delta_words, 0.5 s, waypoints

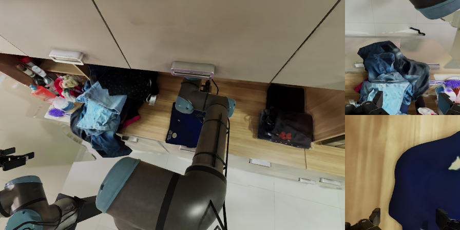R 32 804 413, 1 100 8, -17 8 -98, 88. L -657 551 93, 9 88 47, -98 -1 22, 88. Camera 857, -10 92 38, 99 11 0

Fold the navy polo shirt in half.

R right 4 down 24 away 24 tipnear 5 tipleft 1
